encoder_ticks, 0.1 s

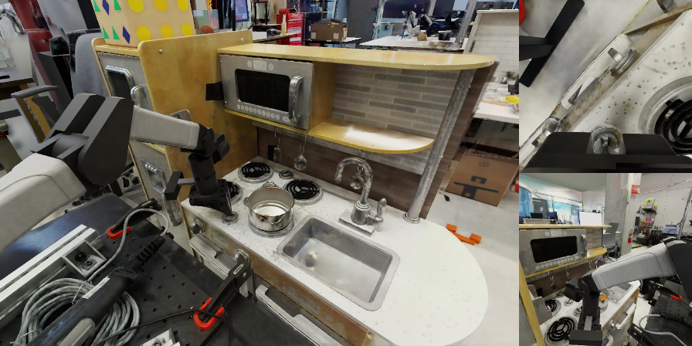R joints 17 171 140 -55 1 -115, 544 127 94, 7 1 -100, 74 67 6, 5. Camera 202 -311 575, 62 57 -54, 66 -75 -4
2246,3992,3639,1421,2055,739,5

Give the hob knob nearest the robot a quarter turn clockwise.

2248,3994,3638,1443,2053,862,1
